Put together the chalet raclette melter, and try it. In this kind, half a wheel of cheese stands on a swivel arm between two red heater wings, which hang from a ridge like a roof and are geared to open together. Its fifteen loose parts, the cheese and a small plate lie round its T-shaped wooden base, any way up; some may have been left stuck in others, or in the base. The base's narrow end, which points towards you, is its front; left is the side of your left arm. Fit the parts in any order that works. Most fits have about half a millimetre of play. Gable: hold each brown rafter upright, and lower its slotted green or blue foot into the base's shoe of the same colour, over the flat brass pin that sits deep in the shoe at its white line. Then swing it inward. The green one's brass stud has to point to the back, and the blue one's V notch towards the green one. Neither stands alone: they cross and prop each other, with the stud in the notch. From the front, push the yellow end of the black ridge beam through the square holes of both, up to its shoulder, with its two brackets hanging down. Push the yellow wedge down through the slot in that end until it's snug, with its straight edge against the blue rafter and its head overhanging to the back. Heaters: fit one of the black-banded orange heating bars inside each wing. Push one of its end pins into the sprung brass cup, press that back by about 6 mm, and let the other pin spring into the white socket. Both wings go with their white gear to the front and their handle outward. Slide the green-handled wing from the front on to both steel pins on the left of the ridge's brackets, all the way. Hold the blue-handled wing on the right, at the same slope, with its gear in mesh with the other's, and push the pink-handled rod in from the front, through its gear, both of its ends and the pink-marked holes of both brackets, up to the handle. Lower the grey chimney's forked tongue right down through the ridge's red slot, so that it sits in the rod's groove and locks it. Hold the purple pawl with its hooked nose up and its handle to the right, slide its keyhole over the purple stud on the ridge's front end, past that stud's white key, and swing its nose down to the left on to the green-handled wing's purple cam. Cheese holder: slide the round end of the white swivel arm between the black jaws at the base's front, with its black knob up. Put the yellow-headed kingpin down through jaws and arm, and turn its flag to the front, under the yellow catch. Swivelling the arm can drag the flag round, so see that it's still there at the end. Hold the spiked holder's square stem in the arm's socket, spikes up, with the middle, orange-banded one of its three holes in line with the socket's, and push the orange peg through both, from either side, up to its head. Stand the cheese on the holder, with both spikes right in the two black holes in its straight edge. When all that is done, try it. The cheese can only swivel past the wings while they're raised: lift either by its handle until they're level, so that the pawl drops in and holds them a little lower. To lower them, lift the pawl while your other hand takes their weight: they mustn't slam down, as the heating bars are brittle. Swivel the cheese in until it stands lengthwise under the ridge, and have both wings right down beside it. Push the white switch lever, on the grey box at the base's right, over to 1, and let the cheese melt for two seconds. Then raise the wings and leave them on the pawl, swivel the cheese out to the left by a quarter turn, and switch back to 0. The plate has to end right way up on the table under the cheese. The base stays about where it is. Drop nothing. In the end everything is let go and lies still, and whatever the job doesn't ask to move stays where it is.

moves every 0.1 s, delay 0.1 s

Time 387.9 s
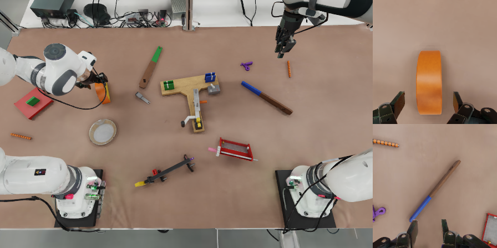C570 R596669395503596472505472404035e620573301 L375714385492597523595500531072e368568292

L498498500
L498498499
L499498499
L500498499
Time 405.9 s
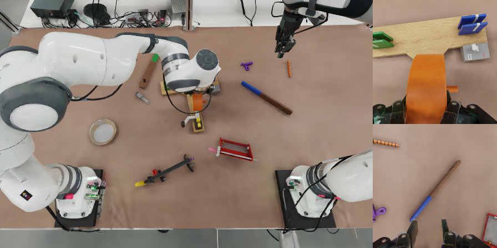C570 R596669396503596472505472404035e620573301 L505703365495597522600504508047e409588305

L502512501
L502510501
L502511501
L502512501
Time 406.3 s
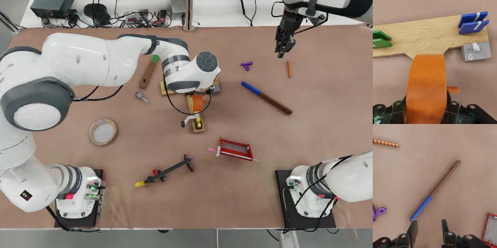C570 R596669396503596472505472404035e620573301 L505705365495597522600504508047e409588306

L502512500
L502511500
L501510500
L501510500
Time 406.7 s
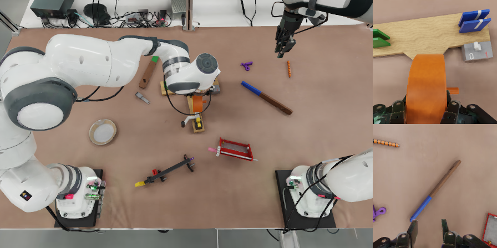C570 R596669396503596472505472404035e620573301 L505707365495597523600504508047e410589306

L501508500
L502506500
L501506500
L501505500
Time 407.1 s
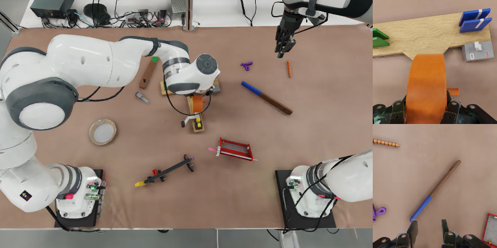C570 R596669396503596472505472404035e620573301 L505708365495597523600503508047e410590306

L501505500
L501505500
L501505500
L501505500
L501505500
L500505500
L500505500
L500505500
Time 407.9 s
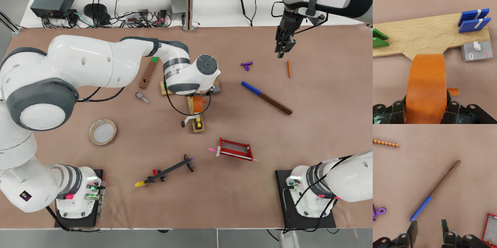C570 R596669396503596472505472404035e620573301 L505708365495597523600503508047e411590306

L500503500
L500502500500500500490
L497501499500498500490
L495501499500495500490
L492501499500493500490
L490501498500492501490
L490501499499493501490
L490501499499495501490
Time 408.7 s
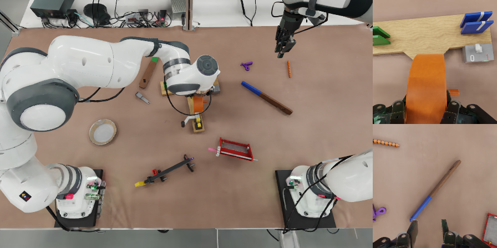C570 R596669396503596472505472404035e620573301 L505708365494597523599503512047e411590306

L491501499499496501490
L491501499499496501490
L491501499499496501490
L491501499499496501490
L491501499499497501490
L491501499499497501490
L491501499499497501490
L491501499499497501490
L495501499499498501490
L500501499500500501490
L500501499500500501514
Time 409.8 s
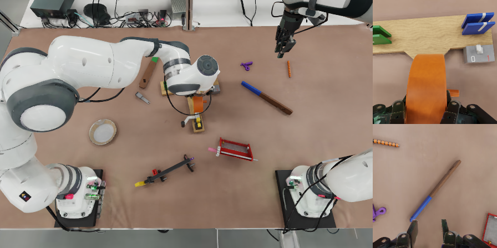C570 R596669396503596472505472404035e620573301 L505708365494597524599503514047e411590305

L500501499500500500513
L499501499500500500513
L499501500500500500508
hold
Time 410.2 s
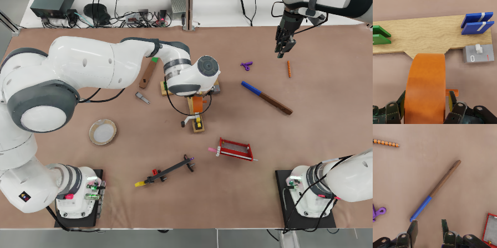C570 R596669396503596472505472404035e620573301 L505708365494597524599503513060e411590305

L498501501
L498501501
hold
hold
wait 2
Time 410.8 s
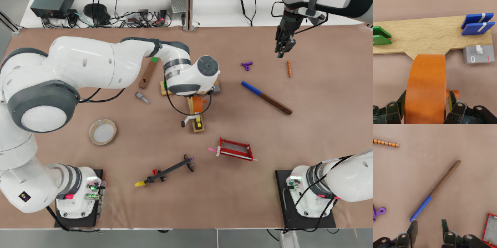C570 R596669396503596472505472404035e620573301 L505708365494597524599503513059e411589305

L500495497
L500489495
L501478493
L501468491
L500459490
L498455487
L496464487498499502500
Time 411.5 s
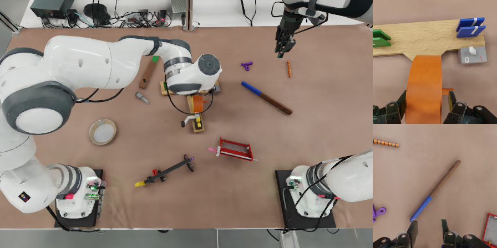C570 R596669396503596472505472404035e620573301 L507703365495596526599501513059e411588303

L495475488497499502500
L487480497495500504506
L479482505492501505506
L472479514491502507506
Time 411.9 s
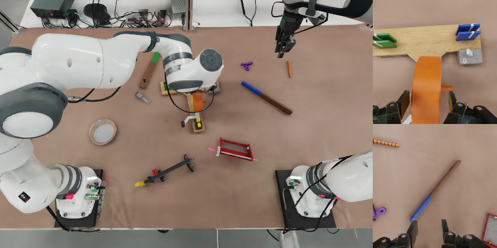C570 R596669396503596472505472404035e620573301 L506696364494596526599502514062e409585301

L466476521490503507500
L463479524490504507500
L462482523489504507500
L461488522489504507500
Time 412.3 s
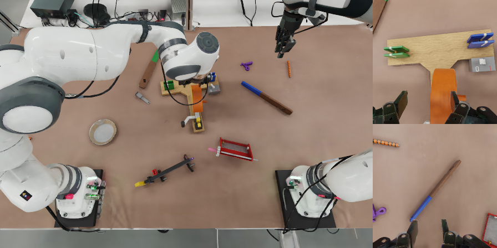C570 R596669396503596472505472404035e620573301 L497692372488597521599510511065e407585304

L461492521488505507500
L471495514490504505500
L472499515490504505500
L472502516490504505500
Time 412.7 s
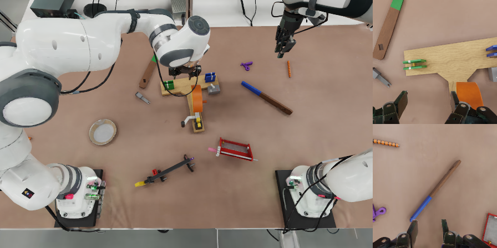C570 R596669396503596472505472404035e620573301 L486690381482597516598517507065e404585306

L471504518489505505500
L469507522489505504500
L467509524489505503500
L466510524489506503500
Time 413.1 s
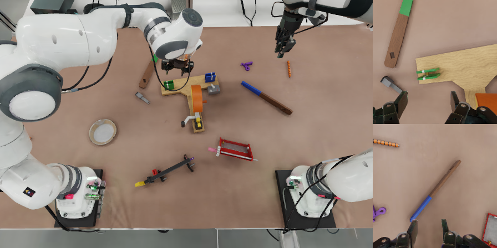C570 R596669396503596472505472404035e620573301 L476692388476596512597523502065e403587310

L476507515490504502500
L477507515491505502500
L476508516491505502500
L472510520491506503500
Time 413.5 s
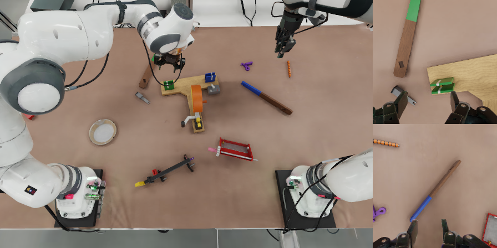C570 R596669396503596472505472404035e620573301 L467695396474596509596527497065e401589314

L477508516492505502500
L477511519493506502500
L475513521494507502500
L472515525494508502500
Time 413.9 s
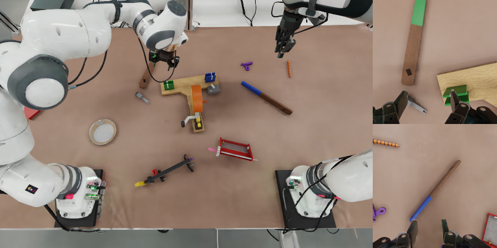C570 R596669396503596472505472404035e620573301 L460699402471596506595529491065e400592317

L478511521495507502500
L478514525497507502500
L478517528498509502500
L478520530498510502500
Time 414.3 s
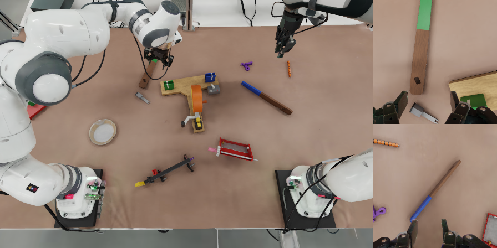C570 R596669396503596472505472404035e620573301 L452703408469595505594531485065e399595320

L482517525498508501500
L486517523498508500500
L489516520499507500500
L491515518499507500500
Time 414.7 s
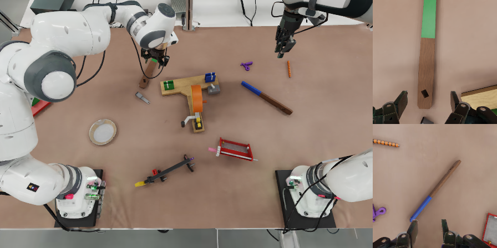C570 R596669396503596472505472404035e620573301 L446709415468594507592533479065e399598324

L492513516499506500500
L493511514499505500500
L494508513499505500500
L495507512499505500500
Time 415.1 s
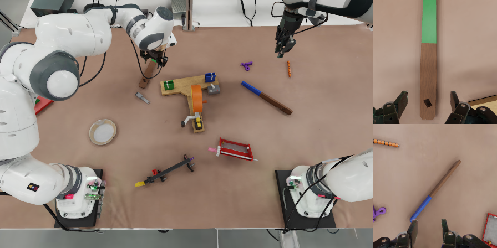C570 R596669396503596472505472404035e620573301 L444714418467594509591534476065e399601326

L495506511498504500500
L495506511498504500500
L494507511499504500500
L495505510499504500500
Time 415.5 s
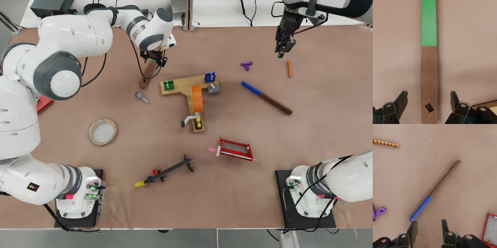C570 R596669396503596472505472404035e620573301 L443716420467594509590535473065e399602327

L496503508499503500500
L498501506
L498499506
L498499505
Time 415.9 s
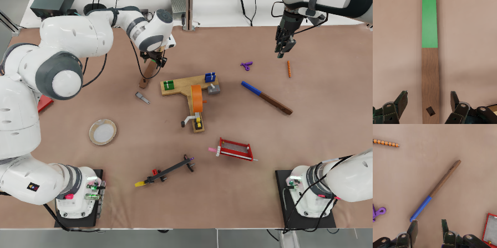C570 R596669396503596472505472404035e620573301 L442717421466594510590535473065e399603327

L498499505
L498499505
L498499505
L498499505
L498500505
L498500505
L498500504
L498500503
L498500502
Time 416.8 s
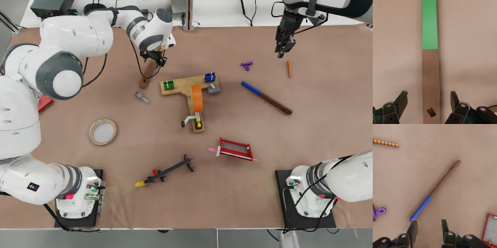C570 R596669396503596472505472404035e620573301 L442717421467594510589535472065e399604327

L498500502
L498500502
L498500502
L498500502
L499500502
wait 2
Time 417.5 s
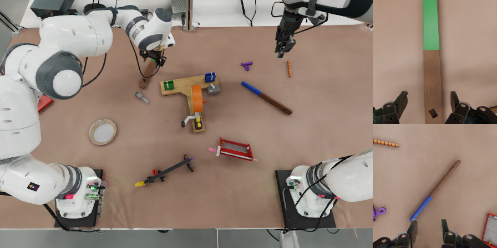C570 R596669396503596472505472404035e620573301 L441717422467594510589535471065e398604328

L502500499
L502500498
L501499498
hold
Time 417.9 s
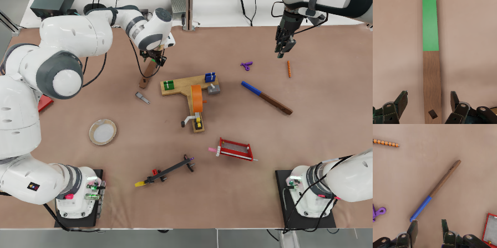C570 R596669396503596472505472404035e620573301 L442717422467594510589535471065e398604328

hold
L496509499
L493519500
L490527501
L491530502
L493526503
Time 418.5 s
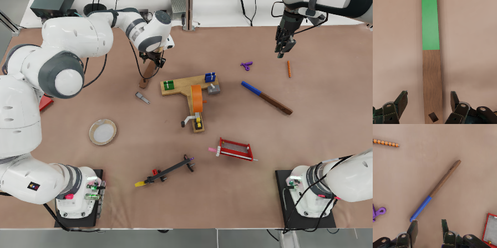C570 R596669396503596472505472404035e620573301 L440721422466594509589535470065e398606329

L494521503
L495515503
L495511503
L496508503
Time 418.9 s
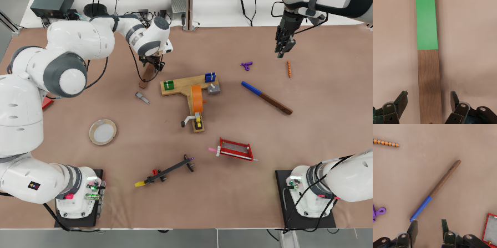C570 R596669396503596472505472404035e620573301 L438728422467594508589534470065e398609331

L496507503
L496508503
L497506503
L496508503
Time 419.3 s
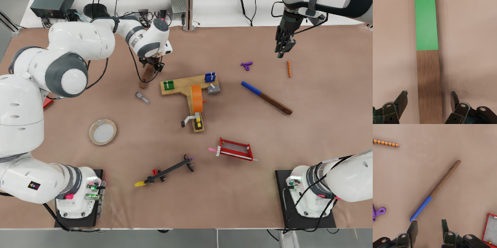C570 R596669396503596472505472404035e620573301 L437731423467594508589534470065e398610332

L496508503
L497507503
L498505502
L498502502
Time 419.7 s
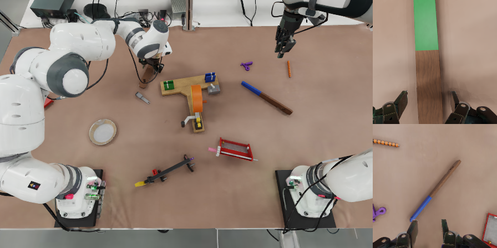C570 R596669396503596472505472404035e620573301 L436733423467594508589534469065e398611332

L499501503
L499500503
L499500503
L499500503
L498500502
L498500502
hold
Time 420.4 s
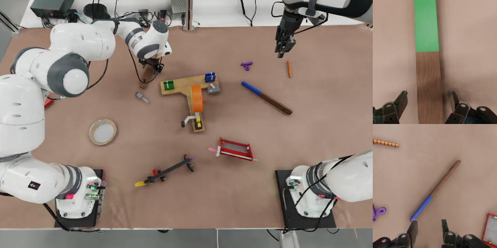C570 R596669396503596472505472404035e620573301 L436733424467594509589534470065e398611332

hold
hold
L500500499501499500460
L500500498501499500460
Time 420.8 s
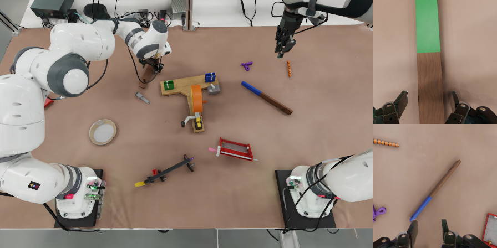C570 R596669396503596472505472404035e620573301 L436733424467594509589534470065e397611332

L500500498501499500460
L500500497500499500460
L500500497500499500461
L500500497500499500461
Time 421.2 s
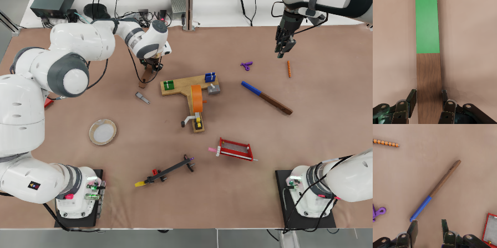C570 R596669396503596472505472404035e620573301 L436733424467594509589534470039e397611332

L500500497500499500461
L500500497
L500500497
L500500497
L500500497
L500500497
L500500497
L500500497
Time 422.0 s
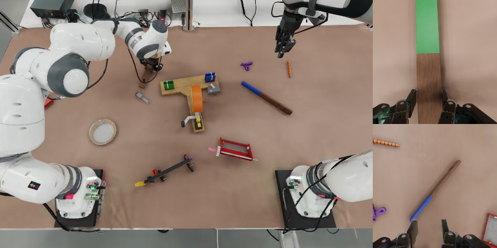C570 R596669396503596472505472404035e620573301 L436733424467594509589534471039e397611332

L500500497
L500500497
L500500497
L500500497
L500500497
L500500497
L500500497
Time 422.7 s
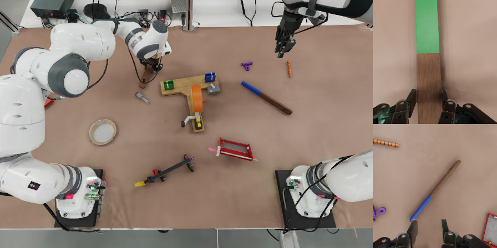C570 R596669396503596472505472404035e620573301 L436733424467594510589534471039e398611332

L500500498
hold
hold
hold
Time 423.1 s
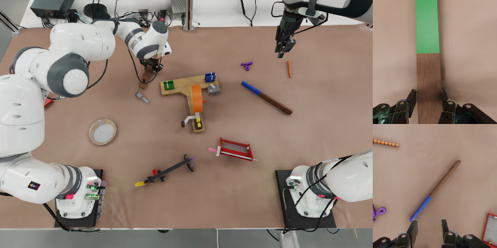C570 R596669396503596472505472404035e620573301 L436733424467594509589534471039e398610332

L501488499
L501475499
L502460498500501499490
L503448497500503499490
L503449495500503500490
L507449487499506499490
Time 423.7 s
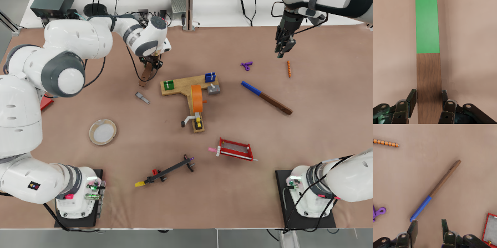C570 R596669396503596472505472404035e620573301 L437726424469594511590533472039e397606330

L511452481499509498490
L515453476499511497490
L511464481499509498490
R498494493502499501494 L512463482500510497490
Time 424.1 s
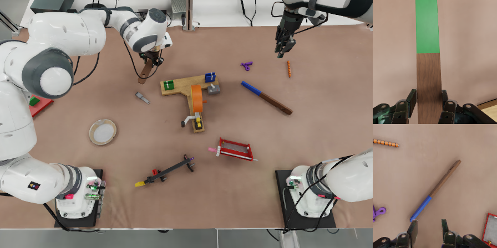C570 R596669396503596472505472404035e620573301 L441714419472595513589531467039e395597324

R497488487503497501494 L513462482500511496490
R495483480504496502494 L517458480501512495490
R497484480504497502500 L512465485501510496490
R495475464506494503500 L516456481501512495490
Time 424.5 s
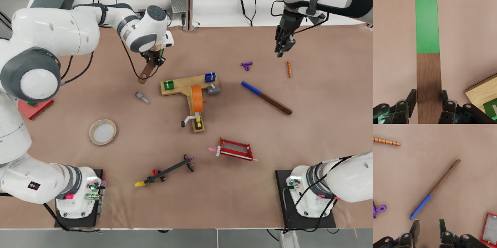C570 R594667394503596474506473404029e621572299 L446705413476596516587529461039e393590318

R493466452509492504500 L520448476501515493490
R489457441512490505500 L526438471502517492490
R487450433514488505500 L527431468503518492490
R487448431516487506500 L526428466503519492490
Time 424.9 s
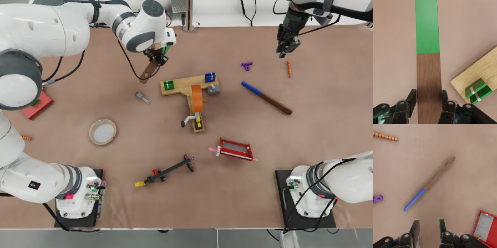C570 R590657385501598479513479403029e624567286 L453693406485597520584523451039e390582310

R488449432517486506500 L526428465504519492490
R488452436519485506500 L525430466504519492490
R487454439519485506500 L525432467504519493490
R485454442520484506500 L526432468504519493490
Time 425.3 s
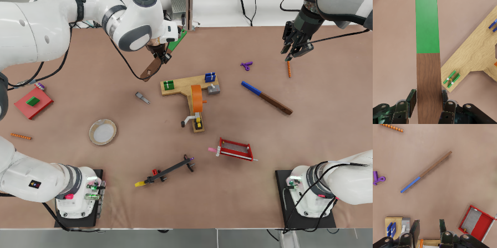C570 R584639367496600493526494404029e633564261 L463674395497597524577517439039e386572296

R484454444520484506500 L527432469505519493490
R481453446520484507500 L528431469505519492490
R480452448521483508500 L528431469505519492490
R479452452521483508500 L528431469506519493490
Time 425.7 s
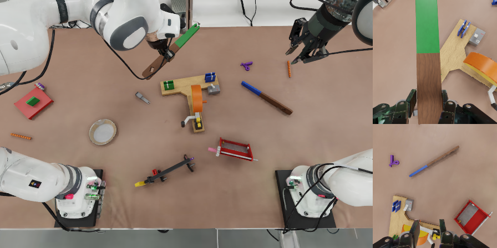C570 R577622351489599509541513410029e643568240 L472656384510596526568512427039e383567284

R479453455522482508500 L528431469506519493490
R479454459522483508500 L529432467506519493490
R478456463522483508500 L530432465505520494490
R477458468522483508500 L531431464505520494490
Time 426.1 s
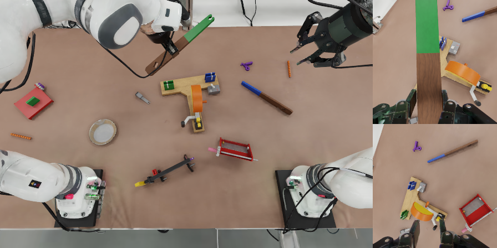C570 R569605338477594525554533423029e652576227 L481638374524593527556510418039e380565273

R477459472522483508500 L532430463504520494490
R476461476522483507500 L534428463504520494490
R476463479521483507500 L534428463504520494490
R475464484521483507500 L535428463504520494490
